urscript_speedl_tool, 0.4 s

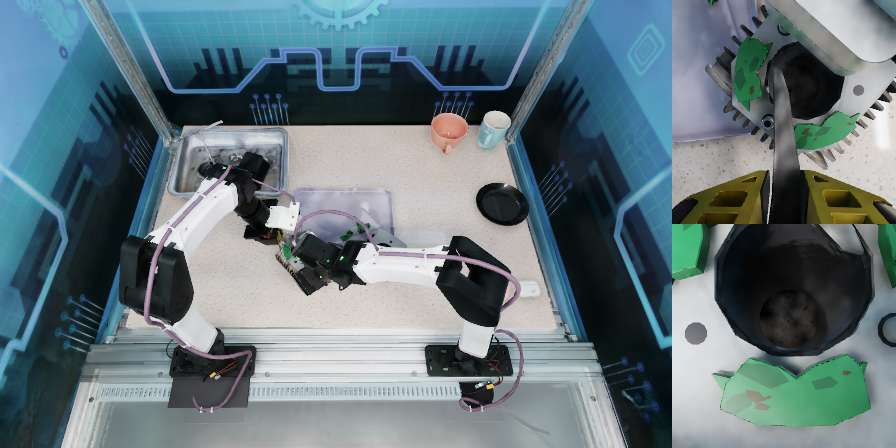R -60 893 383, -32 88 36, 75 0 66, 76. L -151 822 445, 35 94 -3, -15 3 -99, 17. Camera 960, -1 86 50, 100 1 0

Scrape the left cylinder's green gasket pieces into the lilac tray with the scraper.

speedl(in_tool([-0.013, 0.001, 0.007, -0.01, -0.05, -0.02]), a=5) # right
rq_move(129) # right
speedl(in_tool([-0.004, -0.033, 0.002, 0.00, 0.00, 0.00]), a=5) # left
rq_move(255) # left
